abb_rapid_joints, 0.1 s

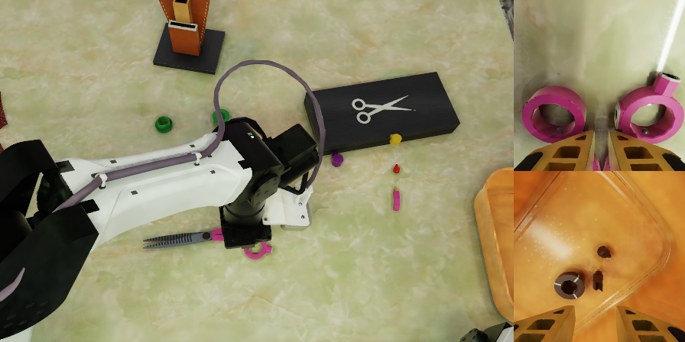R joints -40 93 64 -60 0 -84, 211 -484 76, 0 0 -100, 69 -73 0, 27. L joints -56 118 83 -55 0 29, 221 -3 19, -1 0 -100, -99 -12 1, 10. Camera 2 3 707, 42 -4 -91, -2 -100 4
T_ROB_R: MoveAbsJ [-39.8,93.2,63.5,-60.4,-0.4,-83.6], vmax, fine, tool0;
T_ROB_R: g_MoveTo 26.8;
T_ROB_L: MoveAbsJ [-55.7,118.2,83.1,-54.7,0.1,28.7], vmax, fine, tool0;
T_ROB_L: g_MoveTo 9.7;

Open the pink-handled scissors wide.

T_ROB_R: g_MoveTo 27.9;
T_ROB_L: MoveAbsJ [-55.7,118.6,81.7,-53.3,-0.2,28.7], vmax, fine, tool0;
T_ROB_L: g_MoveTo 23.8;
